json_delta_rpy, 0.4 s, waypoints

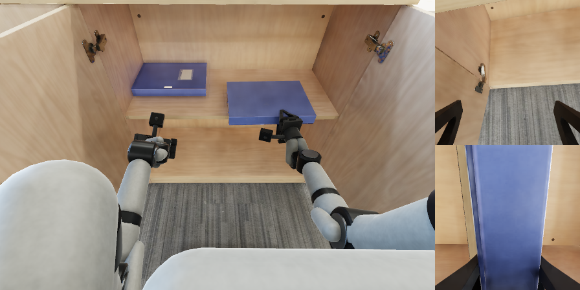R 691 -174 -378, 99 14 -1, 1 1 100, 37. L 584 276 -426, 73 11 -67, -2 -98 -18, 89. Base. Camera 67 61 143, 67 0 -74, 1 -100 0

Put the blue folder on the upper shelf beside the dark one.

{"right": {"position": {"x": 1.6, "y": 0.8, "z": -5.5}, "rotation": {"roll": 0.0, "pitch": 0.3, "yaw": -0.1}, "grip": 0.26}, "left": {"position": {"x": 0.6, "y": 0.6, "z": 6.1}, "rotation": {"roll": 0.1, "pitch": -0.2, "yaw": 0.0}}}
